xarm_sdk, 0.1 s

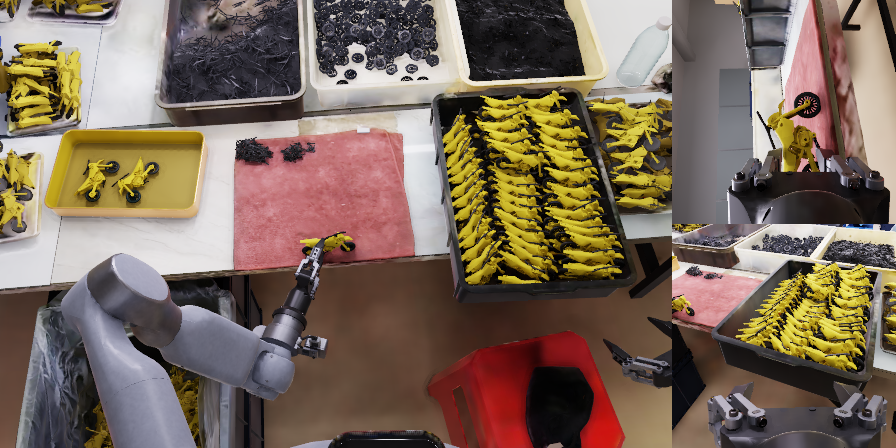R 295 -447 207, 74 31 -59, 39 -92 0, 90. L 544 71 36, 93 -34 -15, -14 5 -99, 38. Camera 21 28 1145, 46 1 -89, -2 -100 -2
right.set_servo_cartesian([294.8, -446.8, 207.0, 179.8, -53.7, 23.0])
right.set_gripper_position(850)
left.set_servo_cartesian([543.9, 70.8, 36.3, -98.8, 0.0, -110.3])
left.set_gripper_position(362)

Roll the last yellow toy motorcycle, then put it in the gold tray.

left.set_servo_cartesian([537.5, 71.2, 18.8, -100.9, 0.4, -109.9])
left.set_gripper_position(0)
